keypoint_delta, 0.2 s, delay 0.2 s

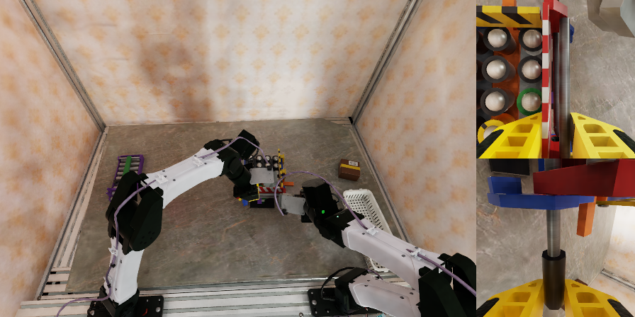R 233 731 423, 0 67 74, -1 -74 67, 15. L 68 703 425, 49 87 2, -1 3 -100, 20. Camera 833, 1 78 62, 100 -2 0

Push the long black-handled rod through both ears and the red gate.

R496500500499497503499504497 L500500500500500521500501480
